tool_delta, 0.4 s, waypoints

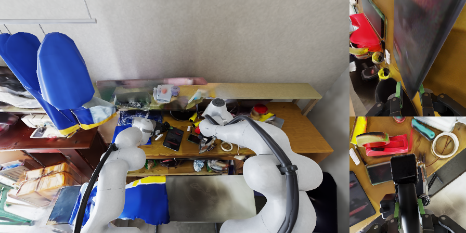R 232 872 685, 2 98 17, 84 8 -54, 32. L -52 1043 868, 79 55 25, -55 83 -8, 30. Camera 1087, -1 72 70, 100 1 0

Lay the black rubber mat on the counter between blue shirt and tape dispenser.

R492473503501500494468 L497526482469504492499
